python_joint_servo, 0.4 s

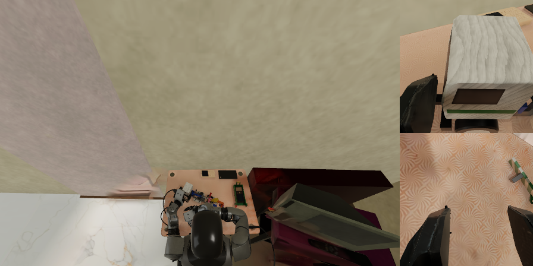R joints -57 -19 71 -15 7 40 33, 180 115 61, -3 68 -74, 87 38 31, 46. L joints -6 4 14 -22 10 36 -39, 321 127 79, 84 -41 -36, -42 -91 5, 70. Camera -55 50 1145, 64 0 -77, 2 -100 2
right.servo_j([-0.996, -0.339, 1.235, -0.257, 0.123, 0.706, 0.579])
right.gripper.move(0.046)
left.servo_j([-0.107, 0.076, 0.236, -0.391, 0.183, 0.635, -0.684])
left.gripper.move(0.070)

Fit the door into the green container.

right.servo_j([-0.754, -0.293, 1.129, -0.244, 0.165, 0.647, 0.376])
right.gripper.move(0.045)
left.servo_j([-0.084, 0.114, 0.251, -0.636, 0.199, 0.892, -0.731])
left.gripper.move(0.071)
